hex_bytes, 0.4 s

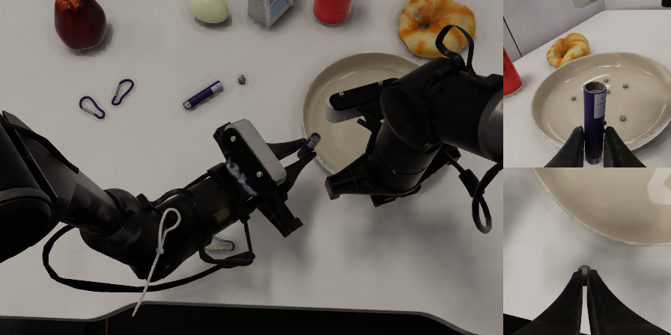R 135 636 252, -2 100 1, 96 1 29, 3. L 43 624 299, 74 31 60, 57 20 -80, 12. Camera 715, -2 91 41, 100 2 0

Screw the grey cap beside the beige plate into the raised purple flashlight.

8447D070481987847FFFF82285A8427C9816806FFF
